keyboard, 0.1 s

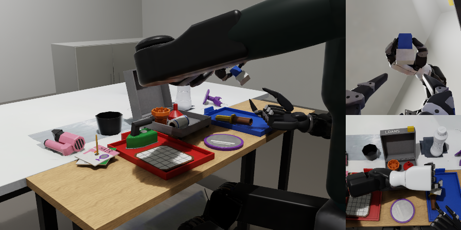R 259 232 968, -65 -75 9, -76 65 -10, 48, tips 21 63 204, 18 128 202, 3 69 135, -20 76 137, -43 84 138. L 193 166 1008, 36 55 75, 76 -64 10, 26, tips 6 88 185, 10 136 181, 20 97 133, 42 104 129, 65 111 125. Camera 349, 0 29 96, 100 0 0

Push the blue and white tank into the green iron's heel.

R> z6 L> x26
